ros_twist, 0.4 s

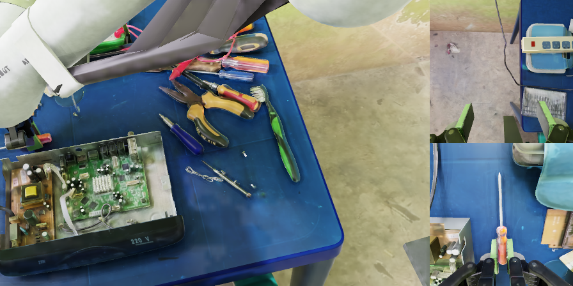R 403 115 20, 1 -2 -100, 100 -2 1, 14. L 350 530 400, 47 -2 -88, 0 -100 3, 87. Camera -109 -53 709, 52 -14 -85, -27 -96 -1

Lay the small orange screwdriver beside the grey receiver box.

right_twist: {linear: {x: 0.000, y: 0.000, z: 0.000}, angular: {x: 0.00, y: 0.01, z: 0.00}}
right_gripper: {position: 0.000}
left_twist: {linear: {x: 0.000, y: 0.000, z: 0.000}, angular: {x: 0.00, y: 0.00, z: 0.00}}
left_gripper: {position: 0.087}
